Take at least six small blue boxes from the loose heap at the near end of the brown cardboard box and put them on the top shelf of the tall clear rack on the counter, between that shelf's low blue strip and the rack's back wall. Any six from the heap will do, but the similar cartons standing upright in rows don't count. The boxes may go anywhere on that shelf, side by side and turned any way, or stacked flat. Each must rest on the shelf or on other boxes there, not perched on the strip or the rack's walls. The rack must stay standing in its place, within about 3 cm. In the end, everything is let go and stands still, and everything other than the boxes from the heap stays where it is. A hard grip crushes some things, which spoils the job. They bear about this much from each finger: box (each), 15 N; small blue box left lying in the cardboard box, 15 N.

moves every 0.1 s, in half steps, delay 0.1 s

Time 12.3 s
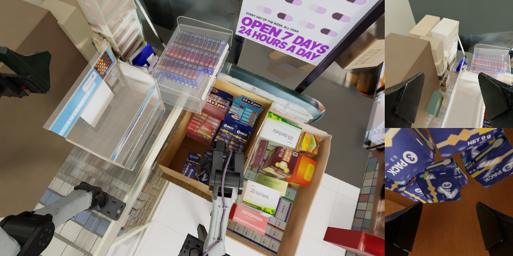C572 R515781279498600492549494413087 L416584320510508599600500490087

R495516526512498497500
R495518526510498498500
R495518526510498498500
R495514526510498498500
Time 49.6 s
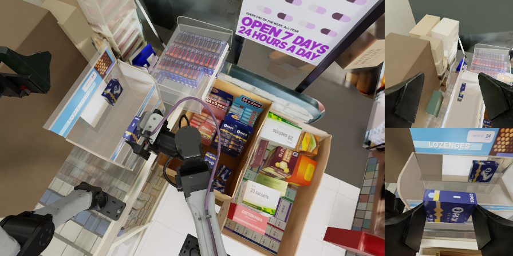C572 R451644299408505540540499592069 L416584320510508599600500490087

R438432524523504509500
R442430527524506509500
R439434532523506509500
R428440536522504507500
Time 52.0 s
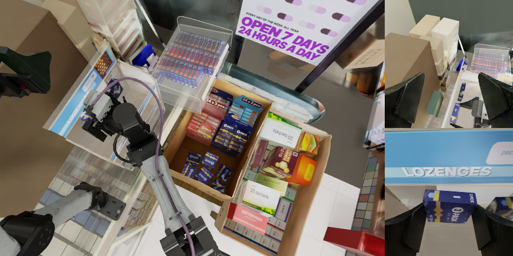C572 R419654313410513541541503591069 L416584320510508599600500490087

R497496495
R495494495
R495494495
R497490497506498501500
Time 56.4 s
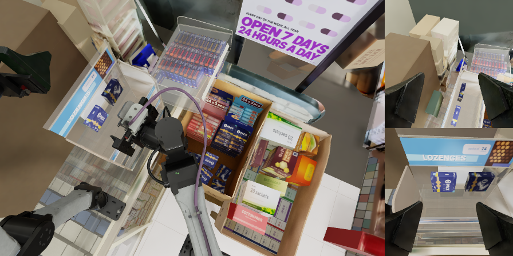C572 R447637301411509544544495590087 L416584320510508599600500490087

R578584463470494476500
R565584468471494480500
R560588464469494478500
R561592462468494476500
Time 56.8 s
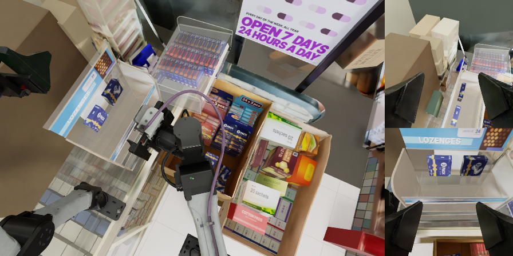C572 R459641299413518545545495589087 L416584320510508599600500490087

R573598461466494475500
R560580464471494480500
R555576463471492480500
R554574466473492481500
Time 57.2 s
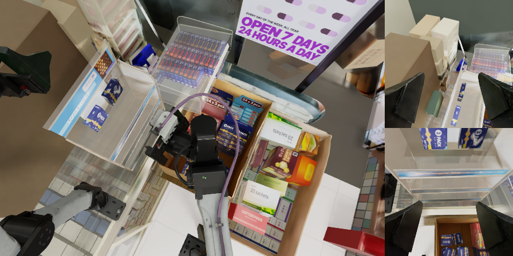C572 R469651296417532545546497589087 L416584320510508599600500490087

R565580468473494479500
R551578472472494484500
R547586473470494484500
R548594477468494483500
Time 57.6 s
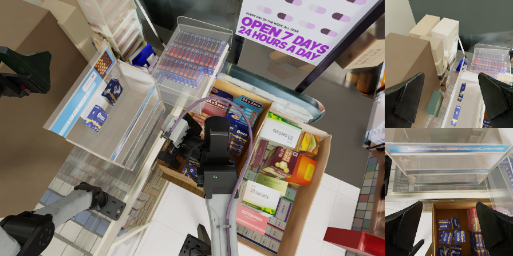C572 R478655294420541545547495588087 L416584320510508599600500490087

R561608481465496481500
R551596481468498484500
R549598479468498483500
R548598477468498483500
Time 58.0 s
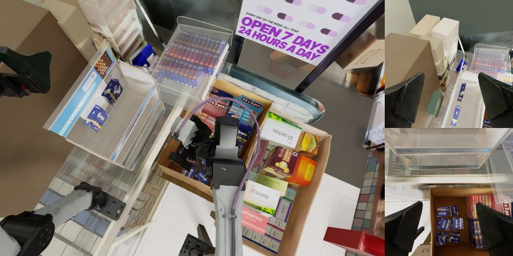C572 R487665294425551542546495588087 L416584320510508599600500490087

R556612477465498479500
R548600477466500485500
R547602473466500483500
R547604471466500483500
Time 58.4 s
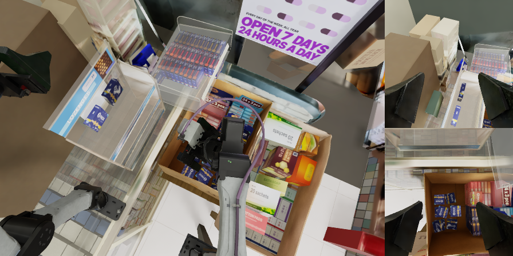C572 R494673295431560541547494588087 L416584320510508599600500490087

R552618468461500482500
R544612466460500486500
R541618460460502486500
R540622457460502486500
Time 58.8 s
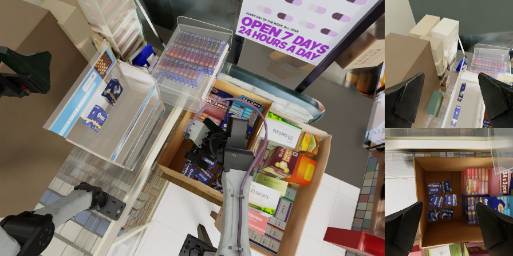C572 R502682296440569539547492588087 L416584320510508599600500490087

R546632455458502485500
R538616459461502488500
R537618461464502487500
R535618462466502485500
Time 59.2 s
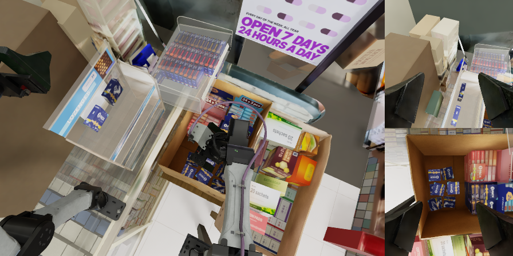C572 R508693295446577534548495587087 L416584320510508599600500490087

R539628465466502483500
R534614466468502486500
R533616464468504486500
R533618464468504484500
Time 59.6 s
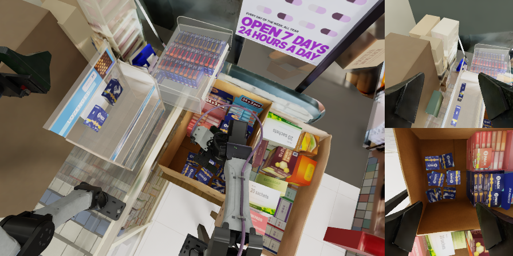C572 R514705294456585529549495587087 L416584320510508599600500490087

R535630464468504483500
R528618459466502487500
R527618455468502484500
R529618455468504484500
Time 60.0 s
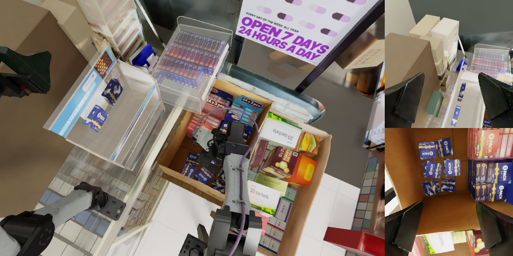C572 R519717295465590525550495587087 L416584320510508599600500490087

R531630452467504481500
R521618448466502487500
R521616446466502485500
R523616446468504483500
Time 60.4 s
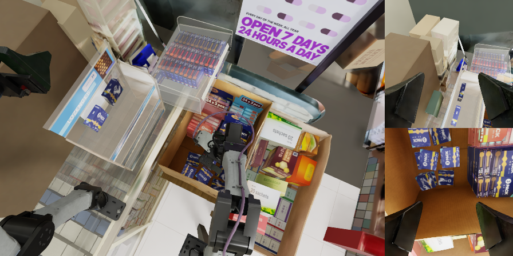C572 R523727295473594522551495586087 L416584320510508599600500490087

R525628443465504481500
R517616439466504485500
R514616433466504485500
R514616433466504483500
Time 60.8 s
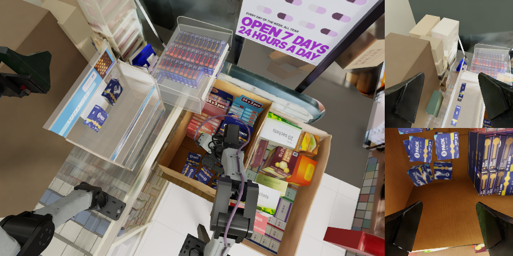C572 R529740294484597517552494585087 L416584320510508599600500490087

R514626432465504481500
R509614426464504485500
R509610428466506487500
R510608432470506486500
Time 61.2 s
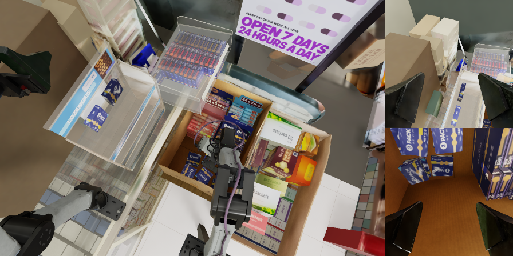C572 R531751293492599511551494586087 L416584320510508599600500490087

R512616434470506486500
R509624437471506488500
R508622445474506491500
R503600450478504494500
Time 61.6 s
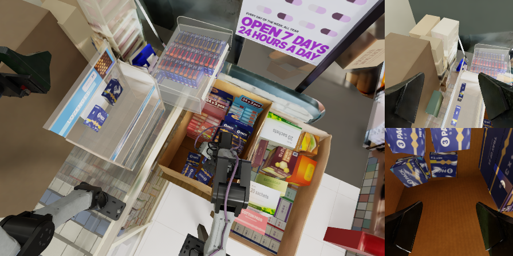C572 R534765291499600507552494585087 L416584320510508599600500490087

R500596453479504498500
R498590453480504500500
R496586454478504501500
R494582444476504501500
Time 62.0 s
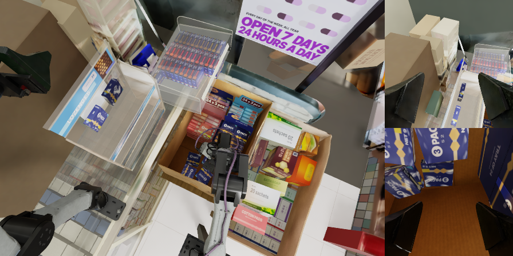C572 R536776294502600508552492585087 L416584320510508599600500490087

R493576438476504503500
R492572436476504503500
R492566434474504504500
R491562432474504504500
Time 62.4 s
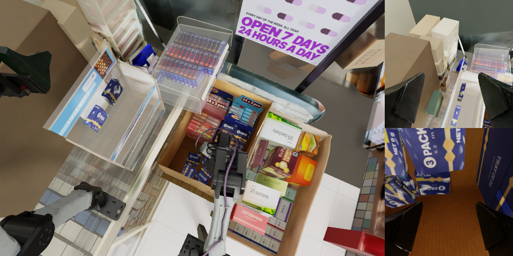C572 R536780295502600509552491585087 L416584320510508599600500490087

R491560430474504504500
R492560434476504503500
R492562434476504503500
R492566434476504503500
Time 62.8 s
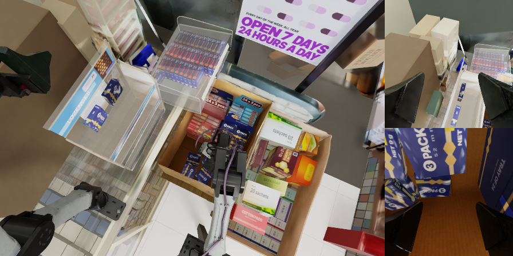C572 R536782295502600508552492585086 L416584320510508599600500490087

R489570433476504503500
R489570433476504503500
R489570433476504503500
R491570432478504503500
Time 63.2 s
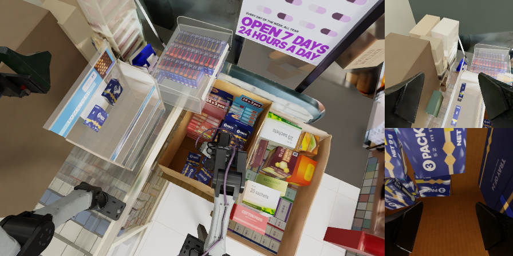C572 R536782295502600507552493585086 L416584320510508599600500490087

R492570434478504503500
R492570434478504503500
R492570434478504503500
R492570434478504503500
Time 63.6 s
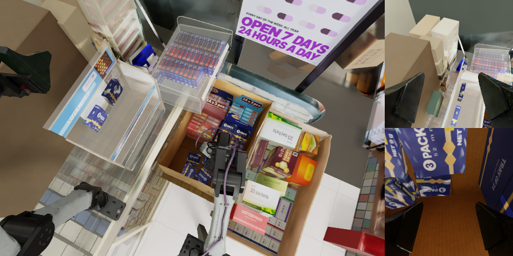C572 R536782295502600506552494585086 L416584320510508599600500490087

R492572434478504503500
R490572435478504503500
R490572435480504502500
R492572434480504502500
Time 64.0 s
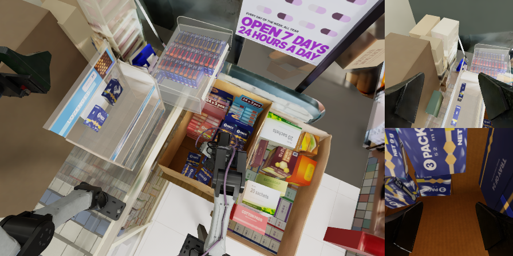C572 R536782295502600506552494585086 L416584320510508599600500490087

R492572434480504502500
R492572434480504502500
R500500500500500500500
hold
R499504496
R499504496
R496486493
R495470489498500500500
R486462485496498499500
R476464473489496498500
R452486459481494498500
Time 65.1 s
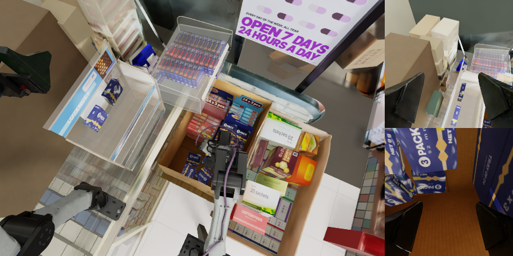C572 R536775299503599511551489585087 L416584320510508599600500490087

R433506447473492498500
R420518450467492497500
R416522455460494494500
R446524450462500496500
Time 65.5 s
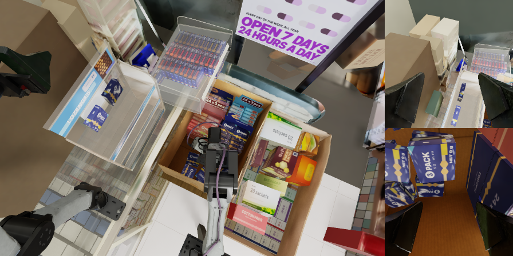C572 R524772305504599513544487589087 L416584320510508599600500490087

R459544433460504496500
R470564419458506495500
R483564414458506495500
R488570417460506496500
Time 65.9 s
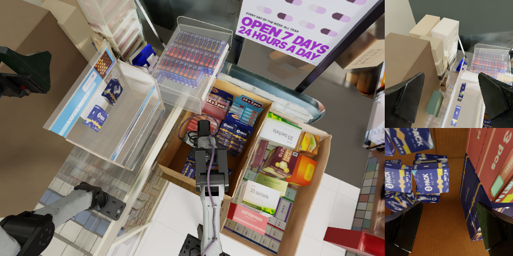C572 R518773309504599510543489589087 L416584320510508599600500490087

R493570420464504496500
R499572420464506496500
R504574425467504497500
R507568431471504496500
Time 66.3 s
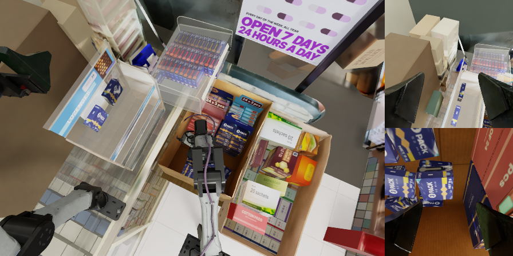C572 R516777308504600506543493590087 L416584320510508599600500490087

R511562436472504496500
R510560441475504497500
R512556442477502497500
R513556446479502496500
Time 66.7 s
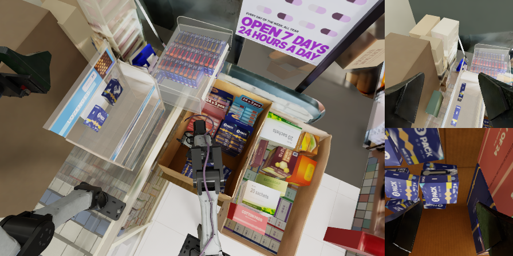C572 R515779307504600503544496590086 L416584320510508599600500490087

R514558450479502496500
R514556452479502496500
R514552452481502496500
R516548453483502498500
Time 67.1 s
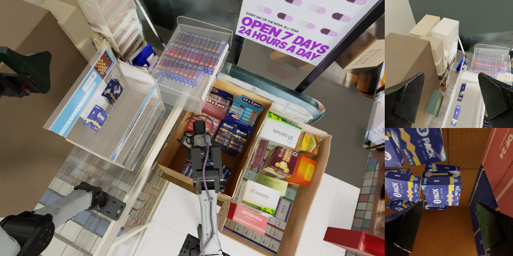C572 R515780307505600501544498590086 L416584320510508599600500490087

R515546456485502497500
R515546456485502497500
R515546456485502497500
R515544458485502497500
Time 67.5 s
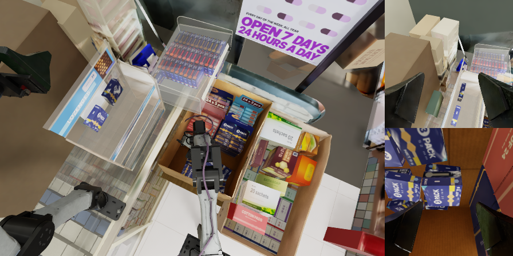C572 R515781306505600500544498590086 L416584320510508599600500490087

R513544458485502499500
R513544458487502499500
R513544458487502499500
R513544458487502499500
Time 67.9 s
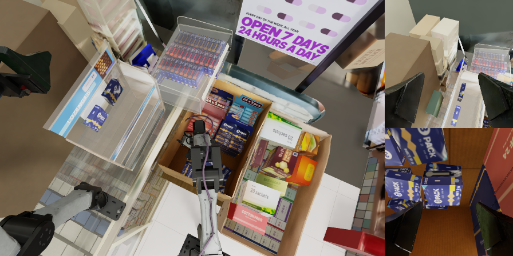C572 R515780306505600499544499590086 L416584320510508599600500490087

R513544458487502499500
R513544458487502499500
R513544458487502499500
R513544458487502499500
R514544460487502499500
R500500500500500500500
hold
hold
hold
R508506488498500498500
R514510479494500499500
R515516474494500499500
R514520468492500500500
R514528462489500498500
R515534456487500499500
R515536454487500499500
R516540450485500499500
R515544446484500499500
R515546446484500499500
R516544450485500499500
R515544454487500499500
R515544458487500499500
R514542462489500498500
R514542462489500498500
R514542462489500498500
R514542462489500498500
R514542462489500498500
R514542462489500498500
R514542462489502498500
R514542462489500498500
R514542462489500498500
R514542462489500498500
R514542462489500498500
R514542462489500498500
R514542462489502498500
R514542462489500498500
R500500500500500500500
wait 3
R503486495
R505472493496500499500
R507464486
R510456481494500499500
R512458471494500499500
R511462459492500500500
R506478443487500499500
R500492436485500499500
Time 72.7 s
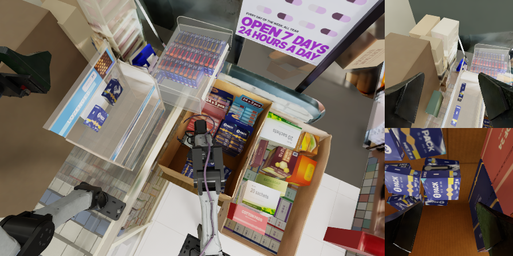C572 R516777305505600500544498590087 L416584320510508599600500490087

R497508439487500499500
R495514448489500498500
R493508460492500500500
R493512467492500500500
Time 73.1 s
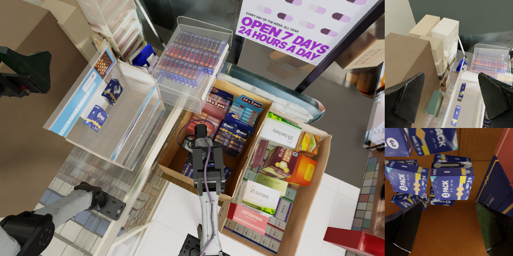C572 R517780302505600500544498590087 L416584320510508599600500490087

R494518462487500499500
R495522456485500499500
R496524452484500499500
R496530452484500499500
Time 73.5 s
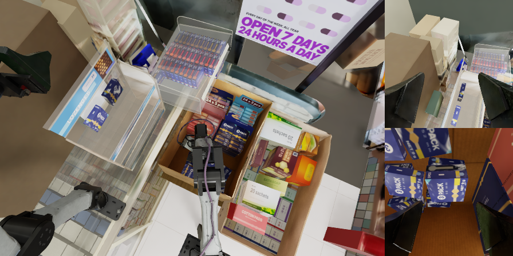C572 R517780303505600503544495589087 L416584320510508599600500490087

R496534452481500498500
R496532452481500498500
R496530456481500498500
R496526456482500500500
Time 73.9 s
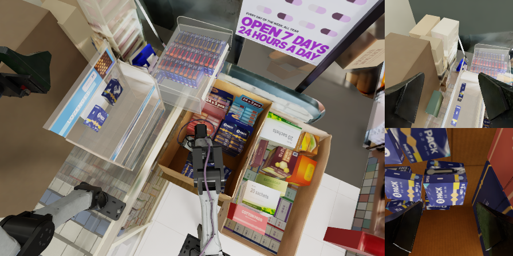C572 R517782304506600503544495589087 L416584320510508599600500490087

R496522456482500500500
R495520448480500500500
R494520444479500498500
R494520444479500498500
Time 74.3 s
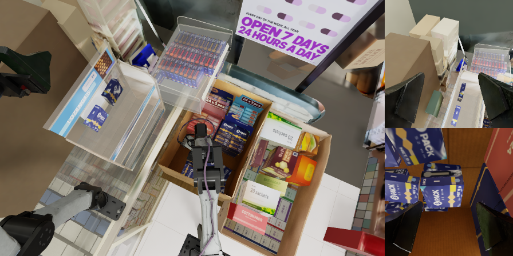C572 R517782305505600504544494589087 L416584320510508599600500490087

R496520444479500498500
R497518447482500500500
R496510454484500499500
R497502466487500499500
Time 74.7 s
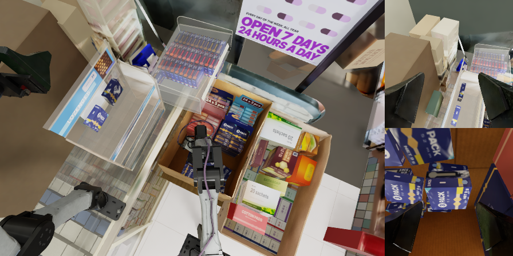C572 R517785302506600499544498590087 L416584320510508599600500490087

R496502472490500500500
R497502478492502500500
R499502486
R501502494
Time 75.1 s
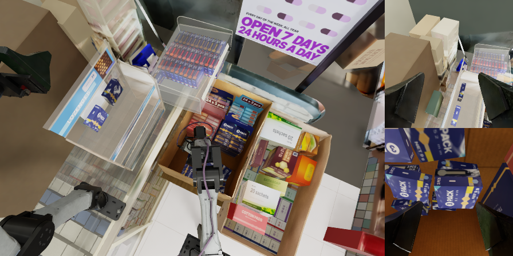C572 R516785299506600495544502590087 L416584320510508599600500490087

hold
hold
hold
hold
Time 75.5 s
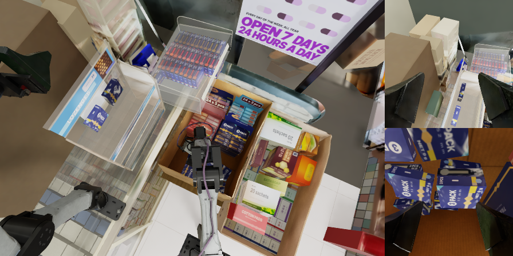C572 R516785298506600494545503589087 L416584320510508599600500490087

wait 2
R502500510
R503502514
R502504518502498500500
R504502526
R504500530
R504498530
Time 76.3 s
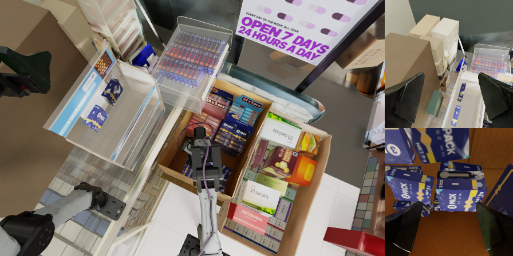C572 R516786299506600493545503589087 L416584320510508599600500490087

R505498523
R505498515
R506498511
R506496511
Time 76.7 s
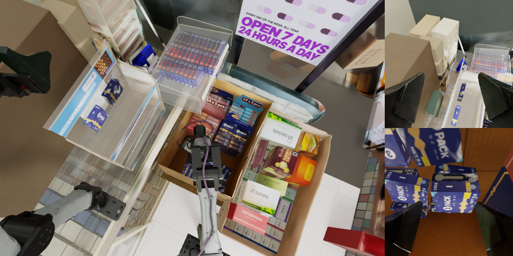C572 R516787300506600494545503589087 L416584320510508599600500490087

R505496511
R503496512
R502496510
R503498505
hold
